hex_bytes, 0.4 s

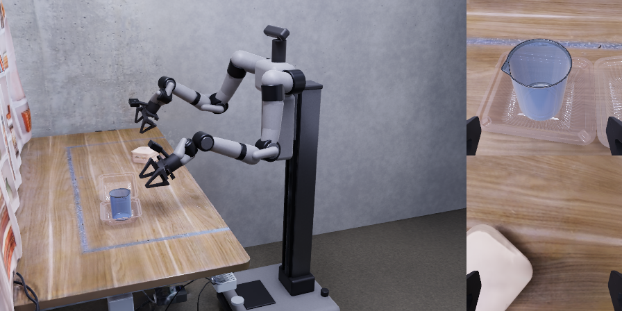R -425 640 2145, -59 81 -1, -40 -28 87, 89. L -305 665 1573, -82 45 -35, -39 0 92, 88. Base. Camera 791, 0 34 94, 100 0 0

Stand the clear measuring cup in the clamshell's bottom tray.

8008008008008008000257CF7EF7FF8077EE7FD00C800800800
